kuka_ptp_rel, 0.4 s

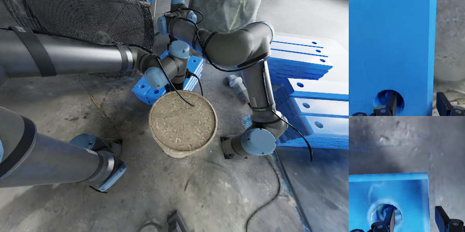R joints -56 -143 -43 -78 94 -28, 779 -11 100, 7 14 -99, 88 -48 -1, 55. L joints -130 -98 -111 -62 91 -10, 296 -30 102, 0 0 -100, -50 -87 0, 54. Camera -68 -3 630, 42 -3 -91, -3 -100 1

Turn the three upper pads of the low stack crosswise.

R: PTP_REL {A1 0.01, A2 0.06, A3 0.01, A4 0.08, A5 0.05, A6 0.44}
R: GRIP(0.0)
L: PTP_REL {A1 0.04, A2 0.07, A3 -0.01, A4 0.13, A5 -0.05, A6 0.00}
L: GRIP(0.4)
